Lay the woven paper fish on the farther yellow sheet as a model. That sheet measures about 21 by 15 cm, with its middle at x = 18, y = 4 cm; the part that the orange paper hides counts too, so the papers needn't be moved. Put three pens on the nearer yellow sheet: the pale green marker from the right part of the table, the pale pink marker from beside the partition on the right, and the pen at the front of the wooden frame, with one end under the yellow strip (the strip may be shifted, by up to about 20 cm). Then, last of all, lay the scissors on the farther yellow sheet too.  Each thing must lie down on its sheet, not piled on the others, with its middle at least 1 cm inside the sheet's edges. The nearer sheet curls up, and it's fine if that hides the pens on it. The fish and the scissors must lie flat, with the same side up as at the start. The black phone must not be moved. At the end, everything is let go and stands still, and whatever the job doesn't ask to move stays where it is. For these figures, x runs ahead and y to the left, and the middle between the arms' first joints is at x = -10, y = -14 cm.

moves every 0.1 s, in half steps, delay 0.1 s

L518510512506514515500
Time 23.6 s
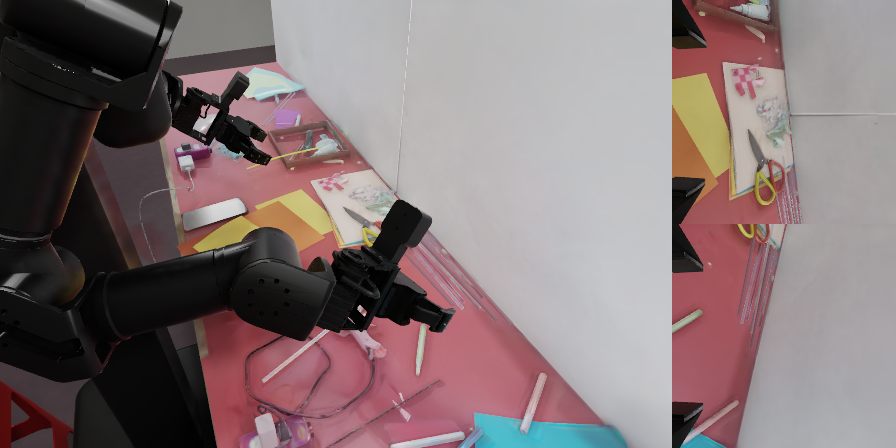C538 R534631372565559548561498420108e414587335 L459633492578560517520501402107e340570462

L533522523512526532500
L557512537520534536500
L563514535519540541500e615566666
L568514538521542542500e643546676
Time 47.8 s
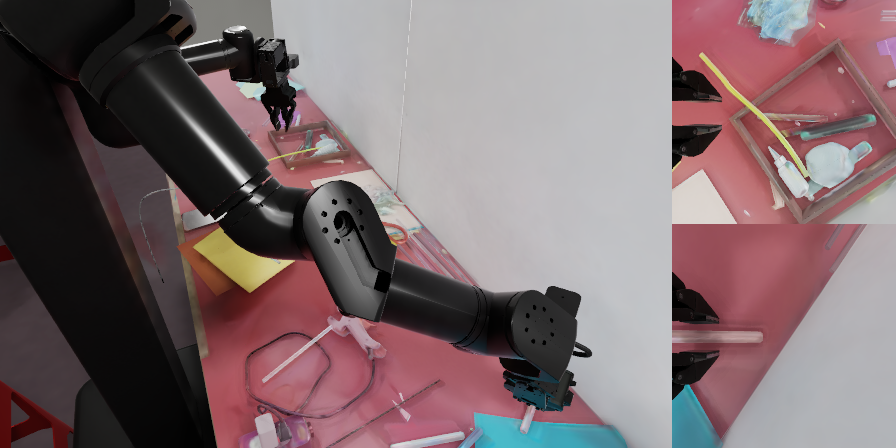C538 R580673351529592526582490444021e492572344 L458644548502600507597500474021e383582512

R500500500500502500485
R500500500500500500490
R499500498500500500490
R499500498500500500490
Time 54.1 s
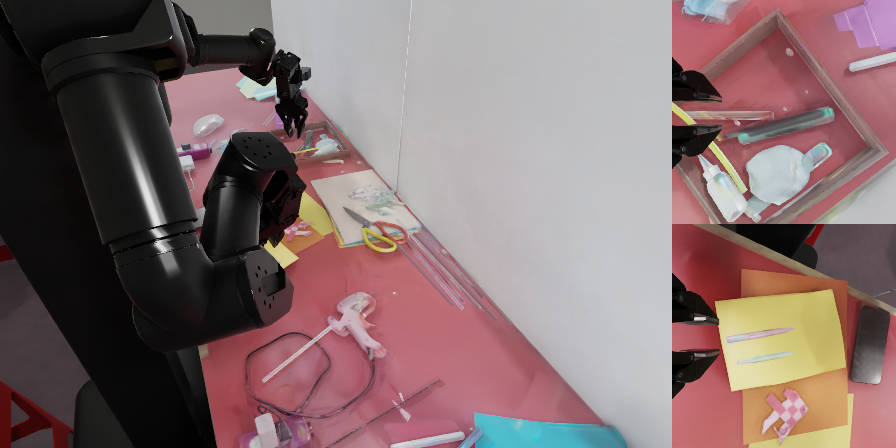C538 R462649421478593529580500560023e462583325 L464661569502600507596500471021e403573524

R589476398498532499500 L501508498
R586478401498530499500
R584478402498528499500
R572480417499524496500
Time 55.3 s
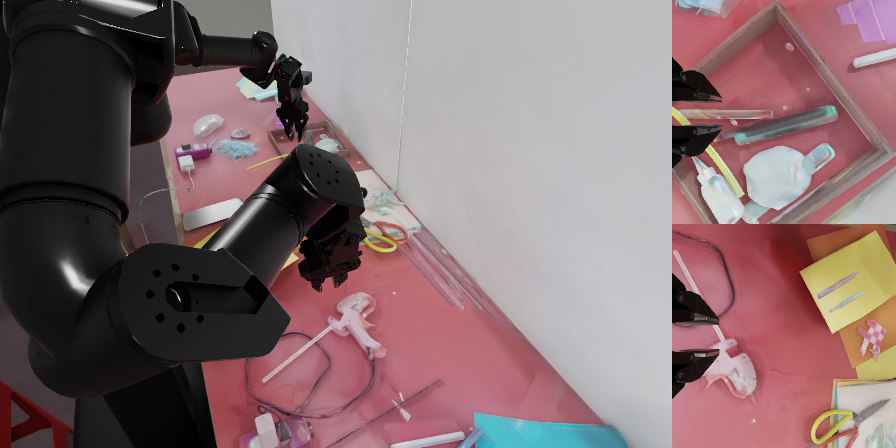C538 R492641388491594533596499528023e459560301 L465663568502600507596500471021e405573524

hold
L501504502
L501510502
L502512501500498500500
L502512499
L501512502
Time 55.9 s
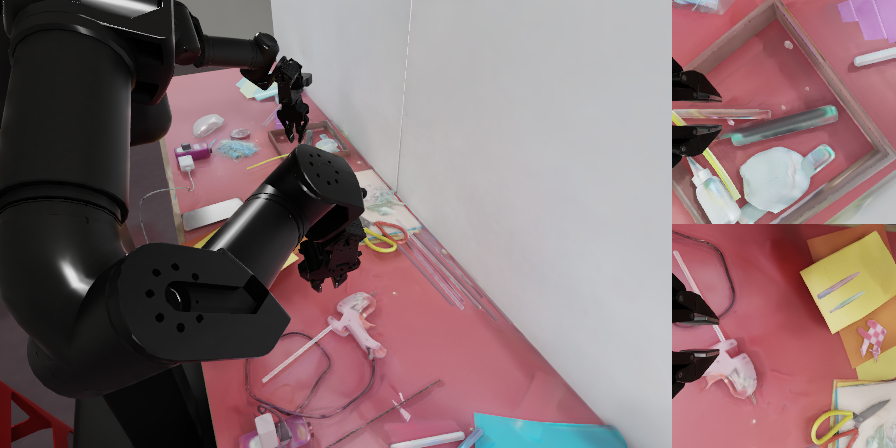C538 R492641388491594533596499528023e459560300 L465665569502600507596500471021e406573524

L501510502
L500510500
L500512500
L500512500
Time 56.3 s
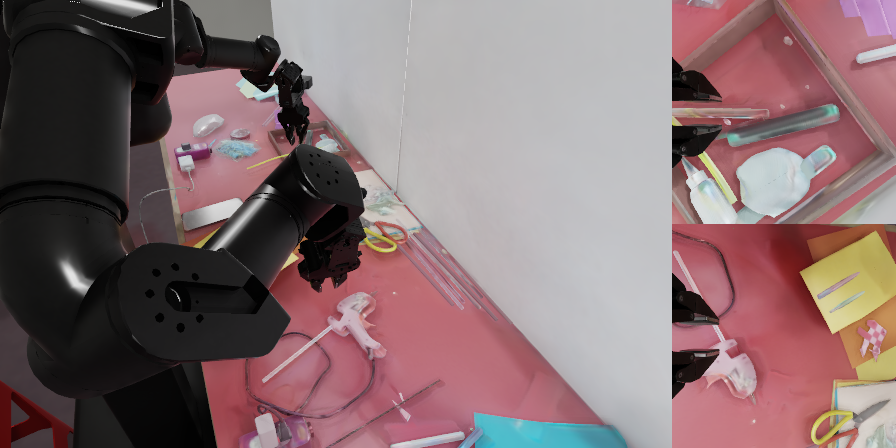C538 R492641388491594533596499528023e459560300 L465668569502600507596500471021e408573523

L501510502
L501512502
L501510502
L500510500
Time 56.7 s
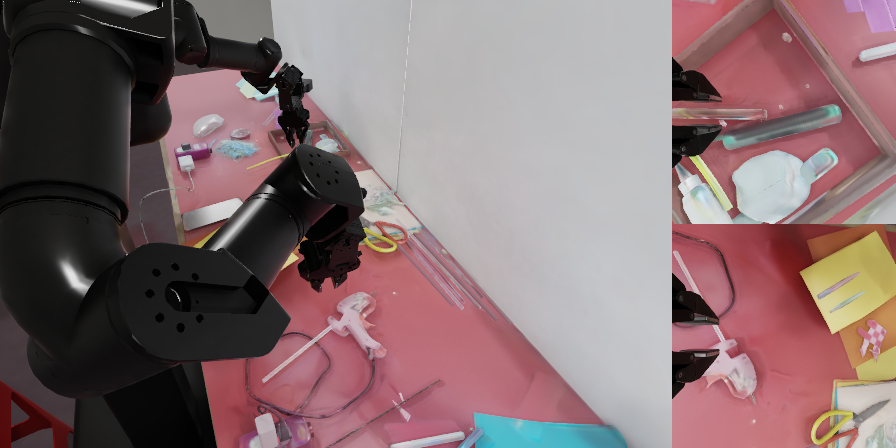C538 R492641388491594533596499528023e459560300 L465670569502600507596500471021e410572523

L500512500
L500512500
L500510500
L500500500
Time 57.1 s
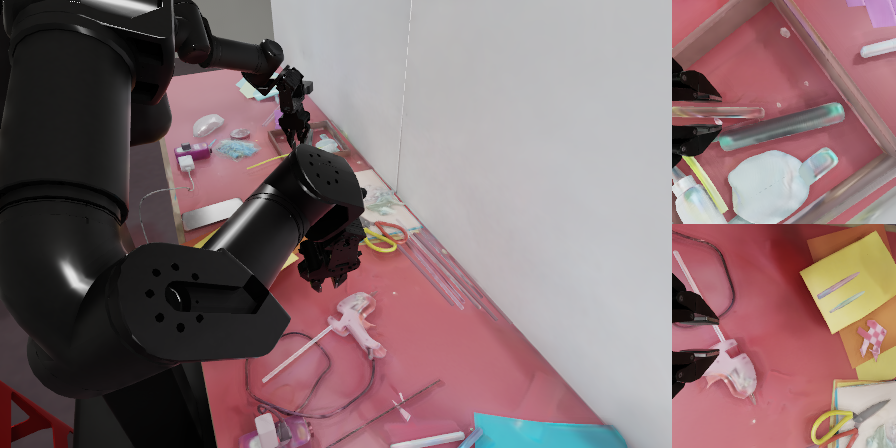C538 R492641388491594533596499528023e459560300 L466672570503600507596499472021e412572523

L500500500500500500500
hold
hold
L498500501500500500491
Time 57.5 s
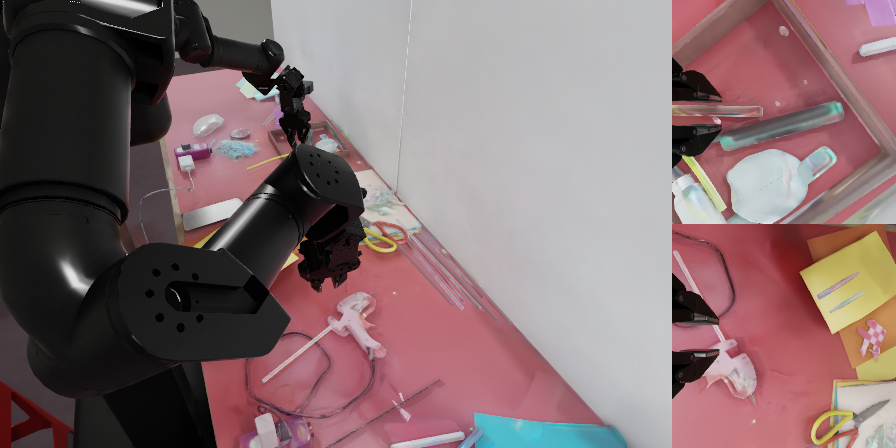C538 R492641388491594533596499528023e459560300 L466672570503600507596499472021e413572523

L498498501500500500491
L498498501500500500482
L499498502500500500486
L500498500500500500494
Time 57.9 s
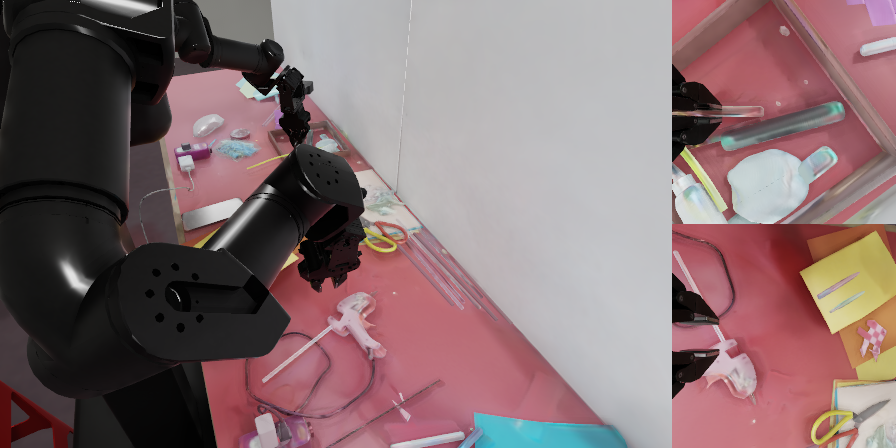C538 R492641388491594533596499528023e459560300 L466672570503600507596499471000e412572523

hold
hold
hold
L489498505500486500500
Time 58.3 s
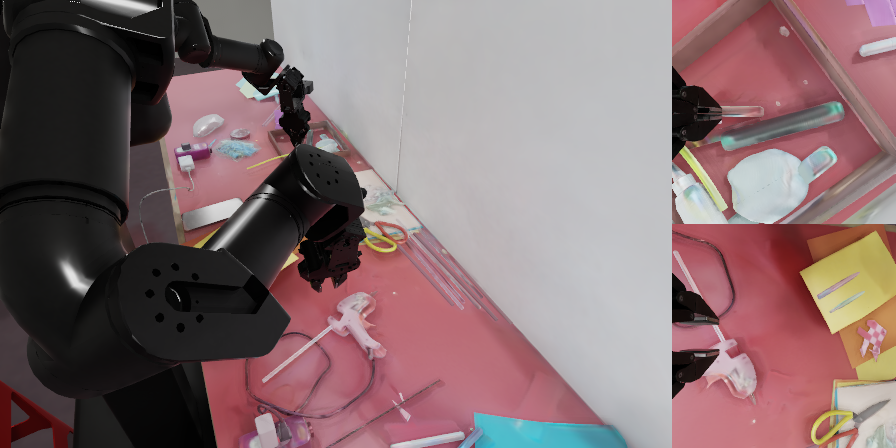C538 R492641388491594533596499528023e459560300 L466672570503600507596499471000e412572523

L478498512500472500500
L474500525500472500500
L480498536500476500500
L491482537500484500500
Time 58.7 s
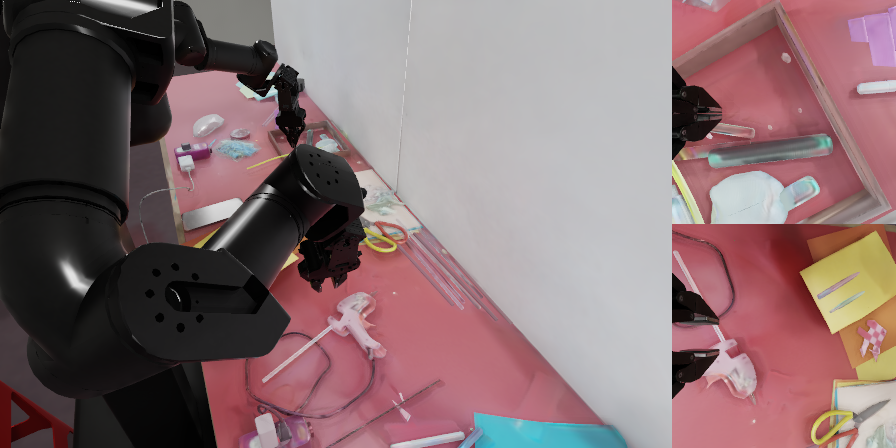C538 R492641388491594533596499528023e459560300 L462671574501600508599500488000e409573523

L501466535
L504434522
L502406508
L501440502
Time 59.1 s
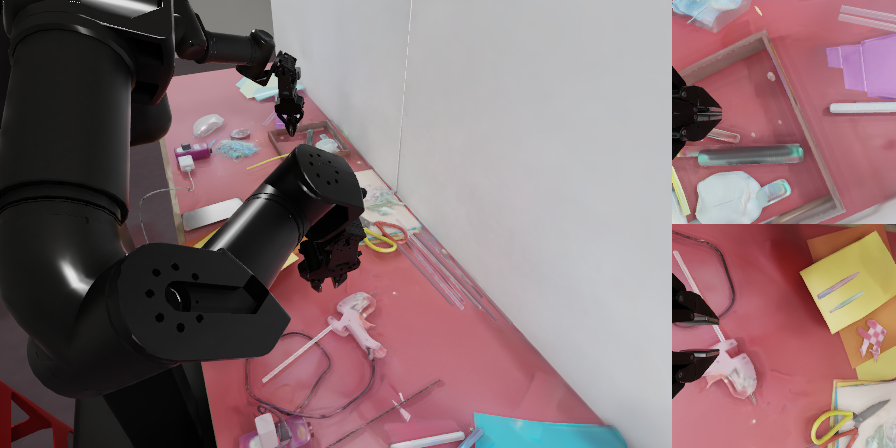C538 R492641388491594533596499528023e459560300 L461661579500600507600500493000e408570525

L498486501
L499504496
hold
hold
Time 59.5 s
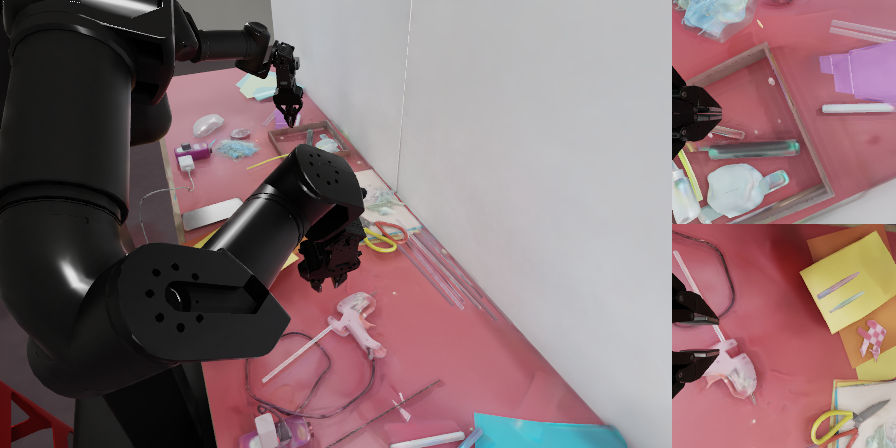C538 R492641388491594533596499528023e459560300 L461656579501600508600499493000e404571525

hold
L508510482500510500518
L512518466498516501518
L512528451498522501514
L511532448498524501500
L507528455499520502500
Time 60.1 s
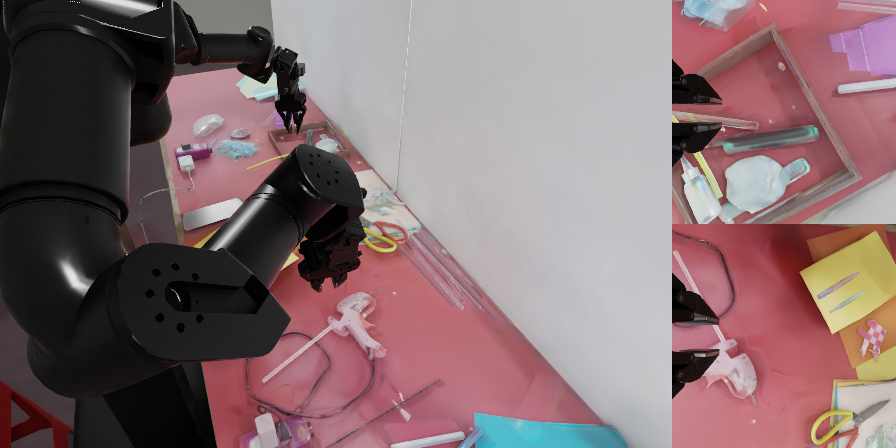C538 R492641388491594533596499528023e459560300 L463660572503600507598499481017e403573524

L506520467501516502500
L504510483500508500500
L500504492
hold
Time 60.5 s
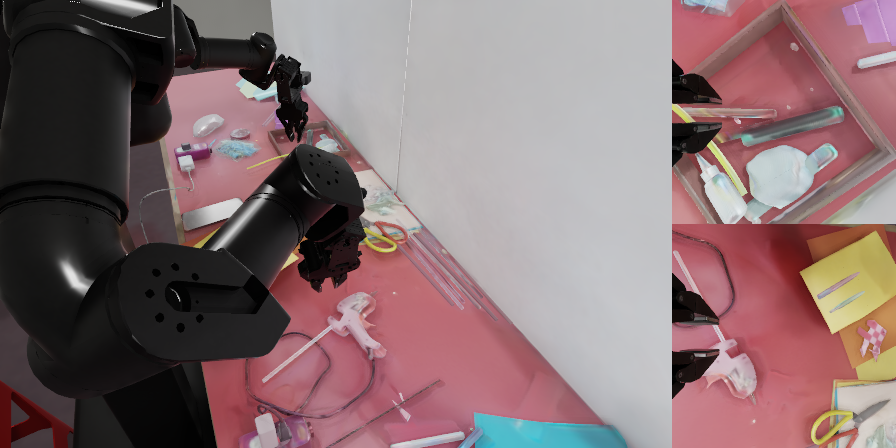C538 R492641388491594533596499528023e459560300 L465663567503600506596499472017e403574523

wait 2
L500506500
L501512502
L501512502
L502510501
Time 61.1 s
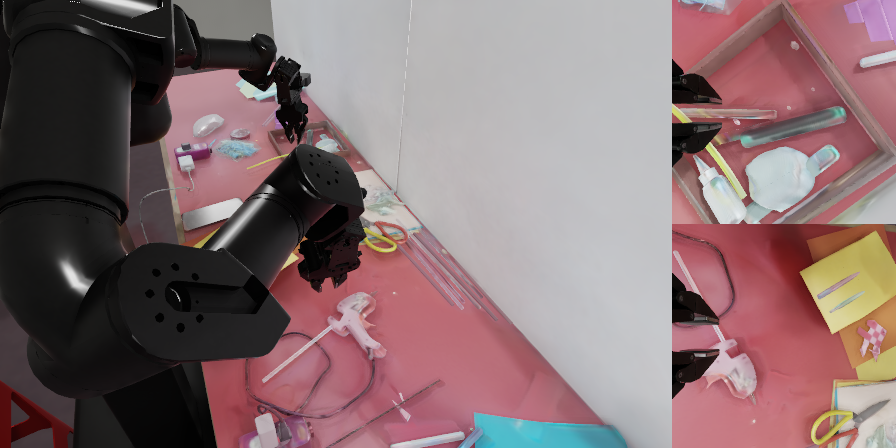C538 R492641388491594533596499528023e459560300 L464665567503600506596499472017e404574523

L501512504
L501512502
L501512502
L502512501
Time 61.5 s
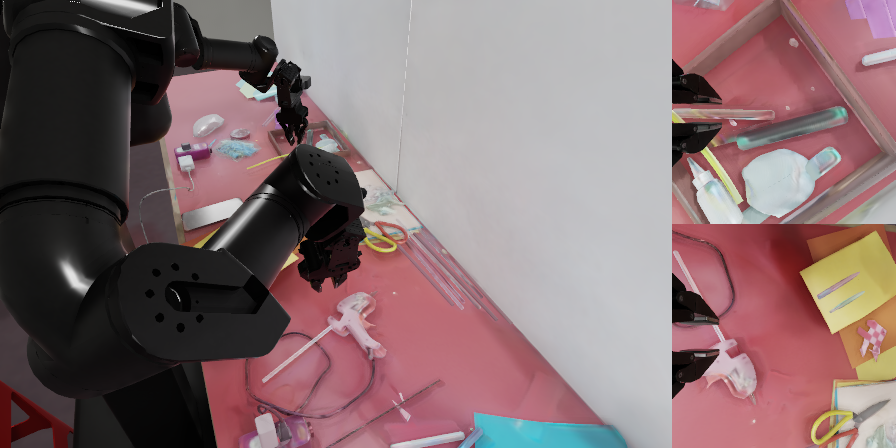C538 R492641388491594533596499528023e459560300 L464667568503600506596499472017e406574523

L502510501
L502510501
L502512501
L501512502
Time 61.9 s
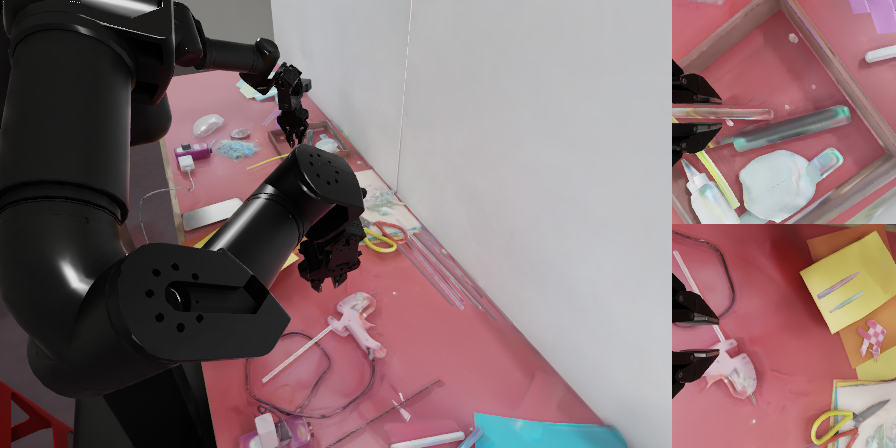C538 R492641388491594533596499528023e459560300 L465670568503600506596499472017e408573523

L501512502
L501512502
L502510501
L502510501
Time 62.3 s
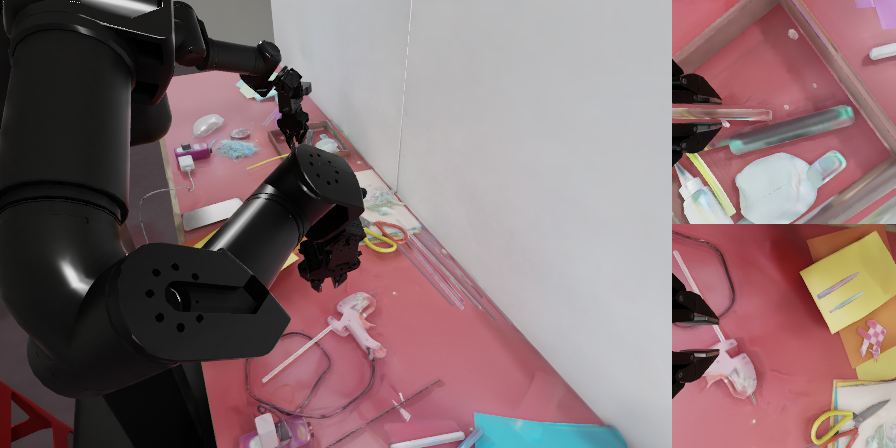C538 R492641388491594533596499528023e459560300 L465672568503600506596499472017e410573523

L502512501
L502512501
L501508502
L501504502
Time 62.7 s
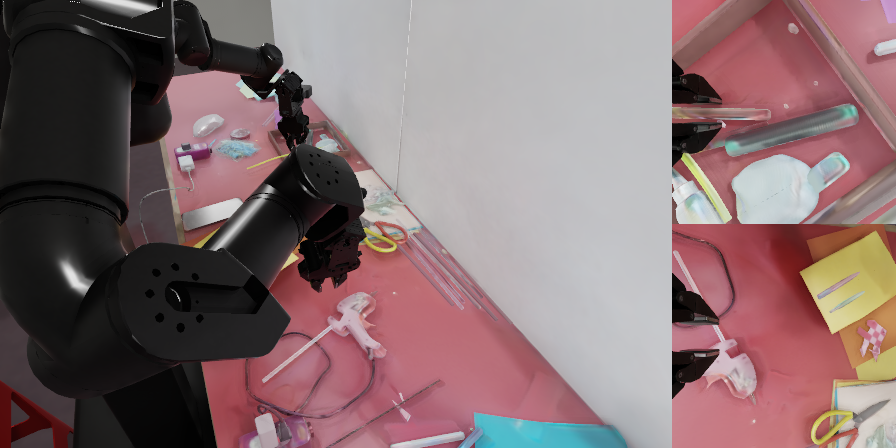C538 R492641388491594533596499528023e459560300 L465674568503600506596499472017e412573522

L501504502
L502504501
L502506499
L500500500
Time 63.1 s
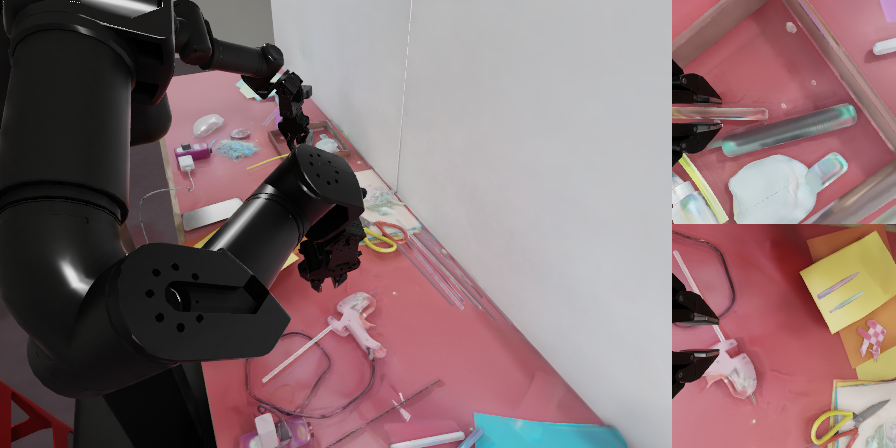C538 R492641388491594533596499528023e459560300 L465675568503600506596499472017e413572522

L500500500
hold
hold
hold
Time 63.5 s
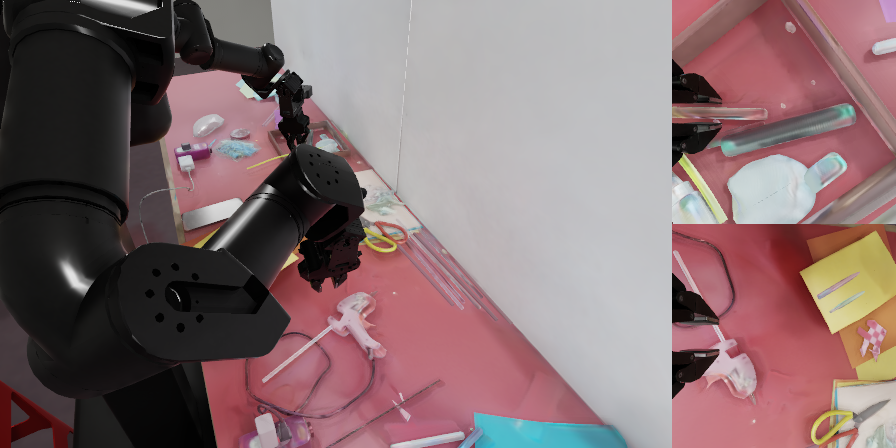C538 R492641388491594533596499528023e459560300 L465675569503600506596499472017e414572522

L500500500500500500494
L500498500501500502494
L500498500500500500484
L504498499500500500487
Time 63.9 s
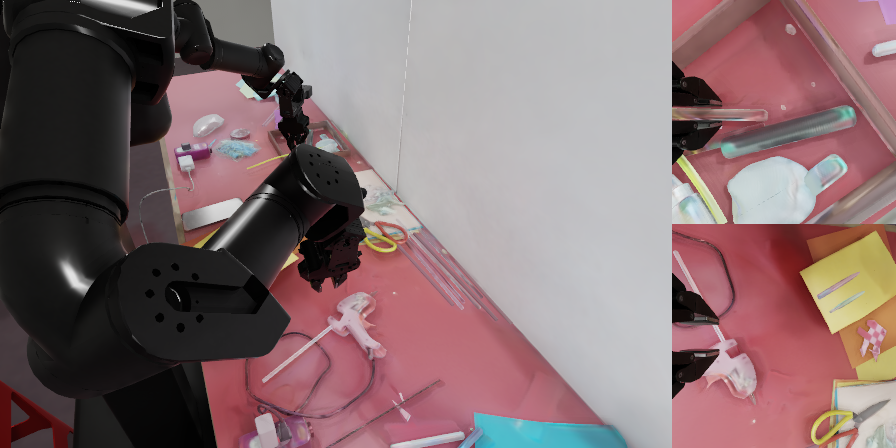C538 R492641388491594533596499528023e459560300 L465675569502600506596500472011e414572522

L500500500500500500490
L501500502500500500491
L499500502502500499490
L489498505500486500490
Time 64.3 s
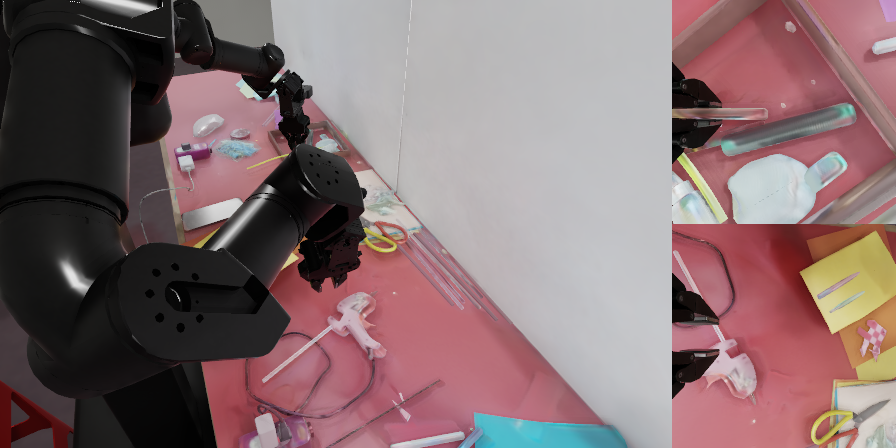C538 R492641388491594533596499528023e459560300 L465675568502600506596499472010e413572522

L476498510500472500490
L474498527500472500490
L479498538500476500491
L491480544502484499490
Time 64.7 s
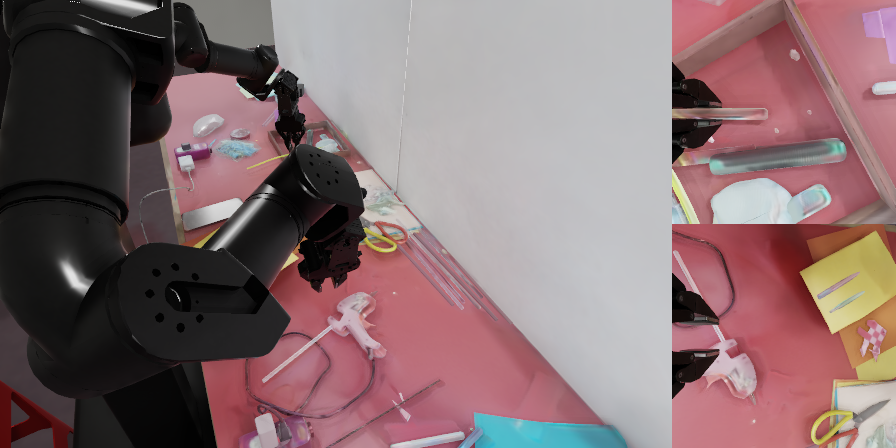C538 R492641388491594533596499528023e459560300 L461674572501600506599500488010e410573522

L499464537
L500432523
L503406510
L500442506
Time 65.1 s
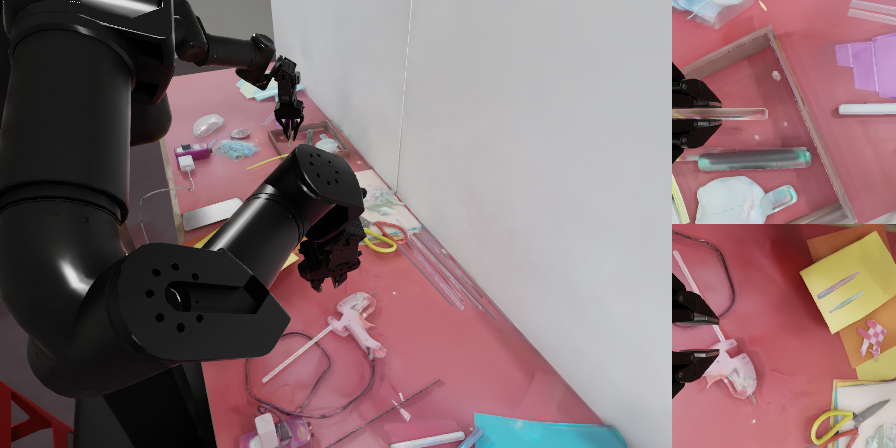C538 R492641388491594533596499528023e459560300 L461664577500600507600500493010e409571524

L499484504
hold
hold
hold
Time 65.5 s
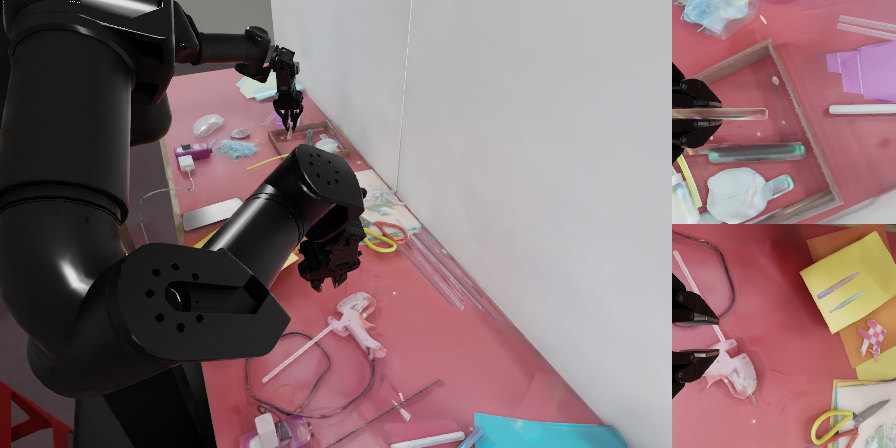C538 R492641388491594533596499528023e459560300 L461660578501600507600500493010e402573524

L493494475500504500491
L487490452500508500491
L477490417500512500491
L472488392500516500491
L465494373500518500491
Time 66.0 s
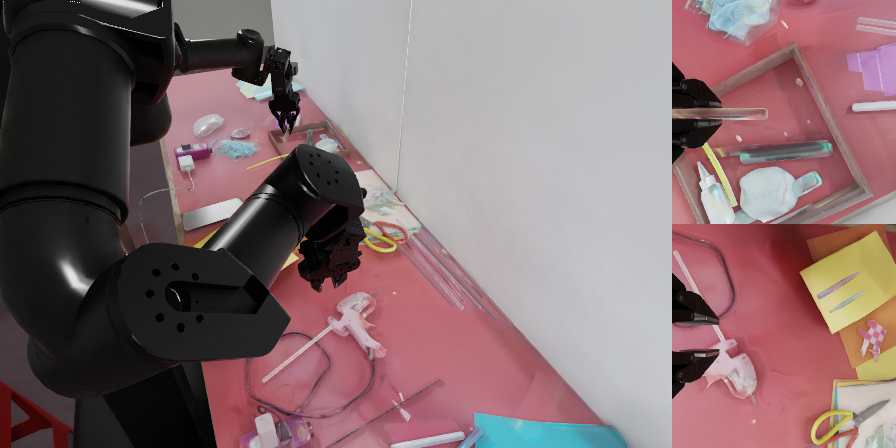C538 R492641388491594533596499528023e459560300 L458657566501600507599500487010e392577519

L464498369500518500491
L463500365498518501491
L464498367498518501491e422498460
L465498366500518500491e425490466
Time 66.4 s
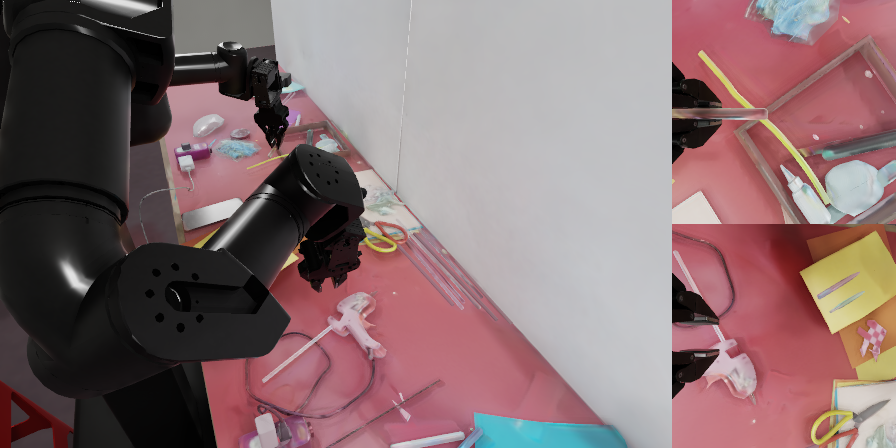C538 R492641388491594533596499528023e459560300 L452655540502600507597500474010e375582508

L463502363500522500491
L463506359498522501491
L464506361496520501491
L466506360496520501491e458490465
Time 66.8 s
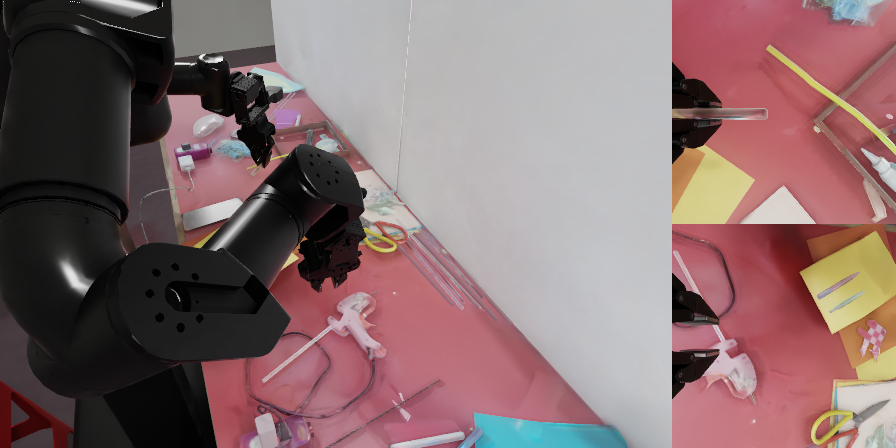C538 R492641388491594533596499528023e459560300 L445655513504600508592500461010e362581500

L464506361498522501491e461490469
L463508359498524501491
L465512356496524501491
L468514362496522501491
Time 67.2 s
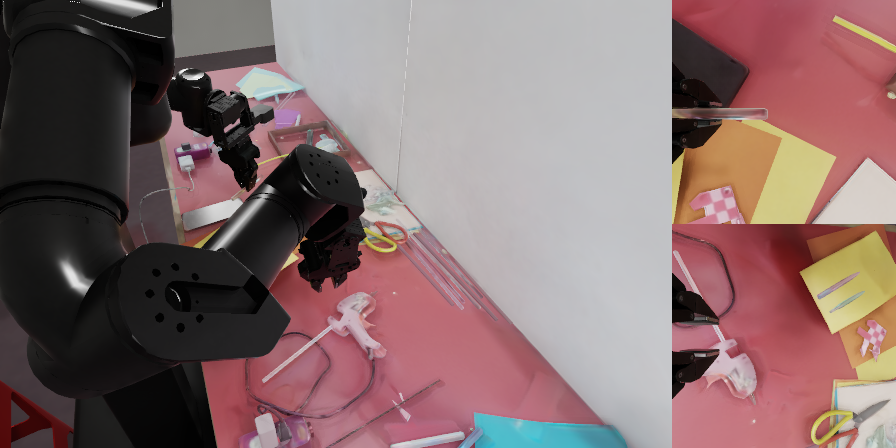C538 R492641388491594533596499528023e459560300 L438657487504600508585500447010e355580492

L470514367496522501491
L474522391496518501491
L480532414496516501491
L484546446498508501491
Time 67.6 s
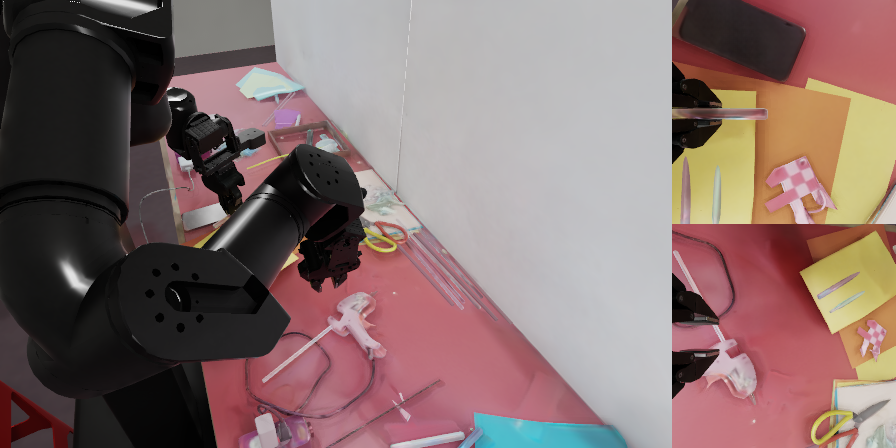C538 R492641388491594533596499528023e459560300 L433661464505600506576500436010e353581483

L491556465
L496548485
L498536492
L502524499
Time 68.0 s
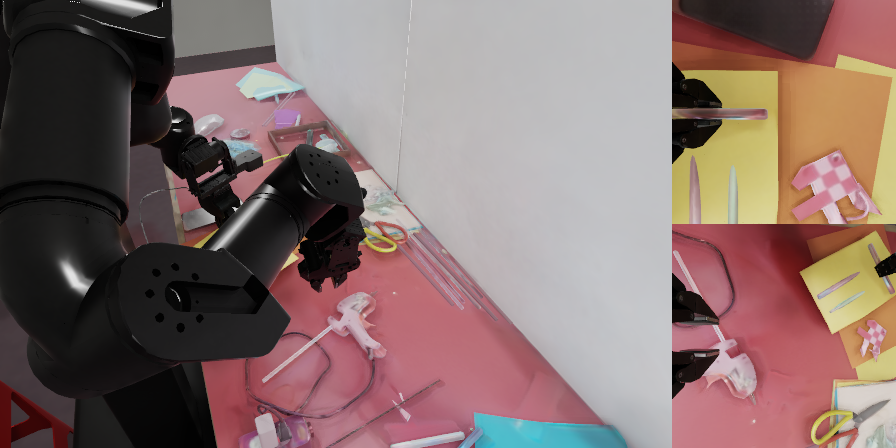C538 R492641388491594533596499528023e459560300 L432670458505600506575500434010e354582479

L499518498
L502510499500500500514
L501504498498500501514
L501500498498500501511
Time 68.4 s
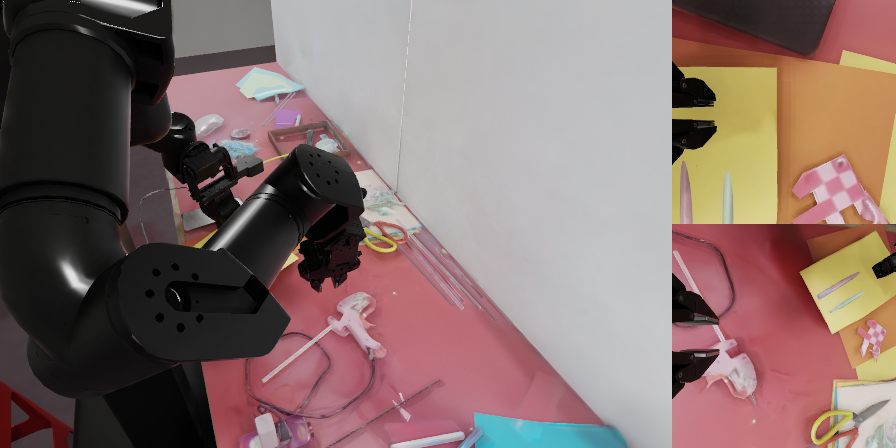C538 R492641388491594533596499528023e459560300 L431673458505600505575500434015e355583479

Le499502490
Le499502490
hold
hold
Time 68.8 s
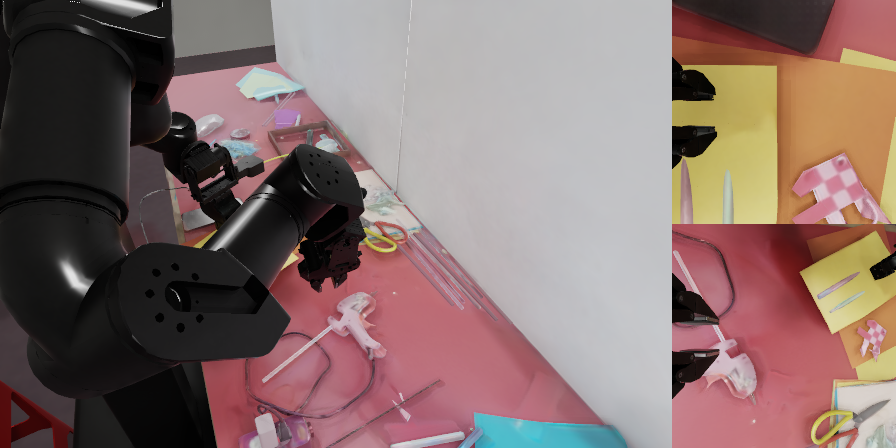C538 R492641388491594533596499528023e459560300 L432673458505600505575499434022e355583478

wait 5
L502476501
L502450501
L530426503498494501517
L552414503494486502516
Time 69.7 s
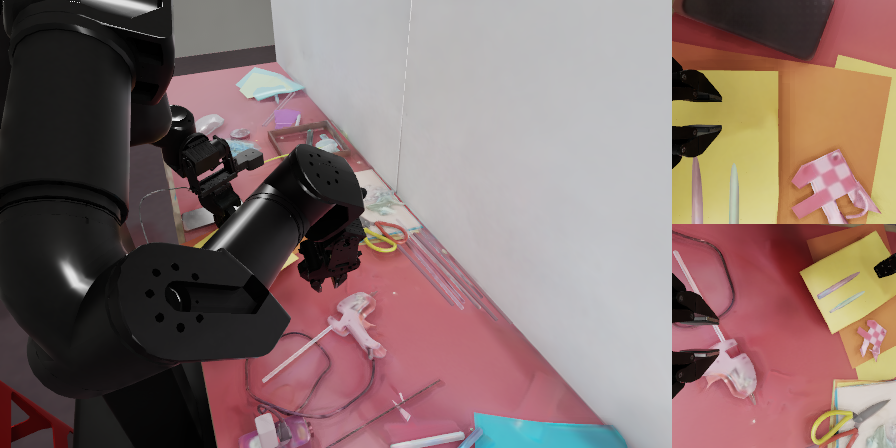C538 R492641388491594533596499528023e459560300 L432667458503600504576500434025e355583478

L601434507486470502511
L629460510481456507500
L644478514481452507500
L643486517482456511500e679514650
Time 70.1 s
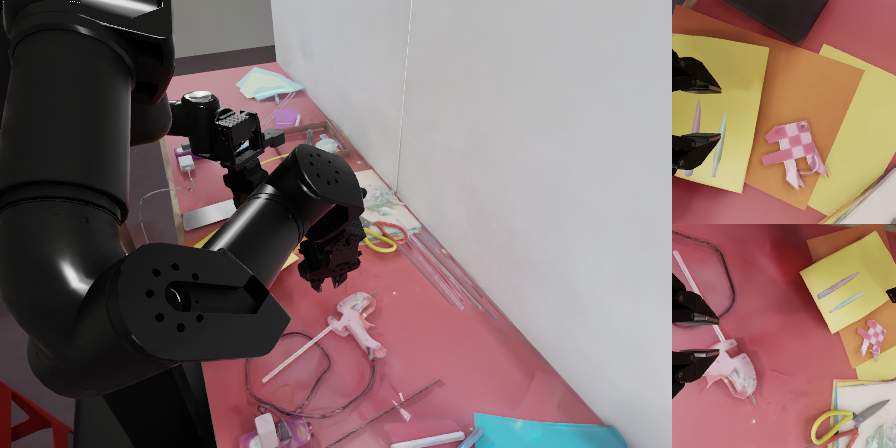C538 R492641388491594533596499528023e459560300 L450656457500600492589497455038e368589481

L651490519484454510500e667510579
L650490521489456505500
L643492510489448499500
L639494511491438496500e596512457
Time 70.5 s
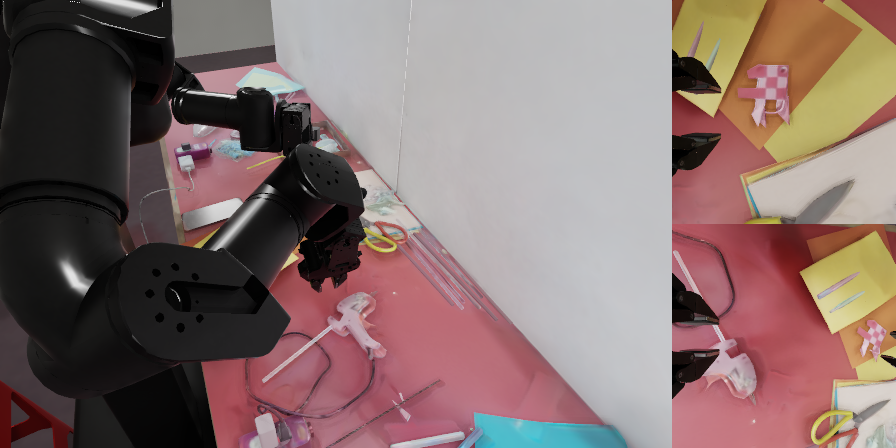C538 R492641388491594533596499528023e459560300 L478654460499598479599499488038e397593494

L637496510491434496500e598502456
L639496510493436496500
L625504505492436494500
L613512506492434494500
